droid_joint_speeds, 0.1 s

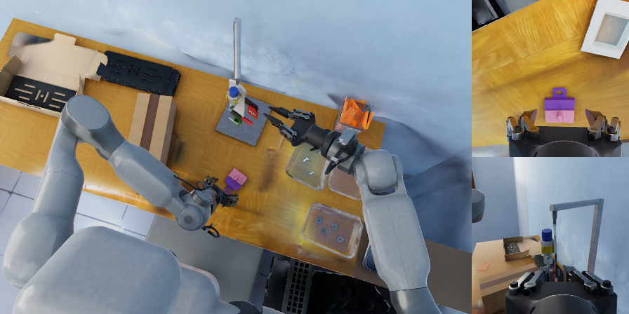R joints 52 13 -87 101 81 -6 -47, 511 -133 385, 32 90 -30, 94 -33 2, 23. L joints -18 -75 87 -118 53 8 73, 352 -63 56, 44 -16 -88, 33 94 0, 79. Camera 123 -169 1282, 26 9 -96, 31 -95 0

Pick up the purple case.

[0.00, 0.00, 0.00, 0.00, 0.00, 0.00, 0.00, 0.73, 0.08, -0.06, 0.08, 0.22, 0.05, -0.01, -0.17, 0.11]
